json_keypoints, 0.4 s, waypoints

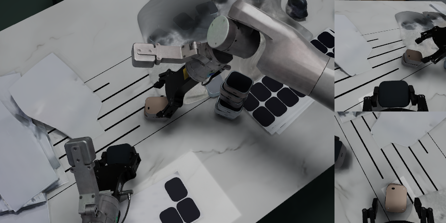R 527 -128 76, 22 50 -84, 91 -40 0, 69. L 446 21 81, 71 -49 -51, -41 -87 26, 58. Camera 155 65 864, 38 -21 -90, -49 -87 0
{"right": {"points": [500.5, -188.0, 176.5, 486.5, -110.4, 75.7, 567.9, -146.3, 76.0]}, "left": {"points": [360.8, 79.2, 142.8, 430.0, -13.0, 91.6, 461.8, 54.8, 71.2]}}

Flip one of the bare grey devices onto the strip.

{"right": {"points": [501.0, -188.0, 177.4, 486.9, -110.2, 76.5, 569.2, -146.7, 77.1]}, "left": {"points": [365.3, 65.7, 121.4, 444.1, 1.2, 55.4, 459.1, 34.1, 51.3]}}
